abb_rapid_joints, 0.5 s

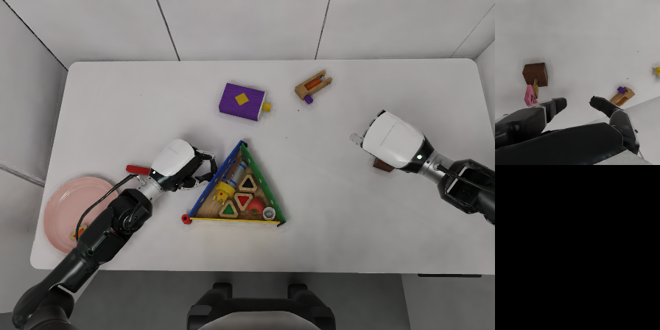R joints -30 -70 52 -15 -47 -8 -7, 426 -253 145, 42 -2 -91, 40 90 17, 30, tips -12 127 171, -9 180 168, -14 119 104, -35 126 109, -55 129 107. L joints -16 40 -40 -6 22 -3 -5, 400 99 43, -5 -60 -80, 80 -51 33, 0, tips 1 140 169, -1 161 165, 10 120 106, 31 124 110, 49 127 105. Camera 150 -7 849, 32 2 -95, -2 -100 -3
T_ROB_R: MoveAbsJ [-29.7,-70.0,51.9,-14.8,-46.8,-8.3,-7.3], vmax, fine, tool0;
T_ROB_R: g_MoveTo 30.2;
T_ROB_R: Set_thumb [-11.6,126.6,170.6];
T_ROB_R: Set_index [-9.0,180.0,168.2];
T_ROB_R: Set_middle [-13.7,119.1,104.2];
T_ROB_R: Set_ring [-34.7,125.6,109.1];
T_ROB_R: Set_little [-54.6,129.3,106.5];
T_ROB_L: MoveAbsJ [-16.4,40.2,-40.3,-5.7,22.4,-2.9,-5.2], vmax, fine, tool0;
T_ROB_L: g_MoveTo 0.0;
T_ROB_L: Set_thumb [1.5,140.0,168.7];
T_ROB_L: Set_index [-1.0,160.9,165.4];
T_ROB_L: Set_middle [10.4,120.4,106.5];
T_ROB_L: Set_ring [30.7,123.8,110.2];
T_ROB_L: Set_little [48.7,127.5,104.9];

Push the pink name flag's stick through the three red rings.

T_ROB_R: MoveAbsJ [-26.9,-76.0,53.2,-9.2,-51.6,-6.9,-15.2], vmax, fine, tool0;
T_ROB_R: g_MoveTo 36.3;
T_ROB_R: Set_thumb [-11.6,126.5,170.6];
T_ROB_R: Set_index [-9.1,180.1,168.2];
T_ROB_L: Set_thumb [1.5,139.8,168.7];
T_ROB_L: Set_index [-1.0,160.6,165.3];
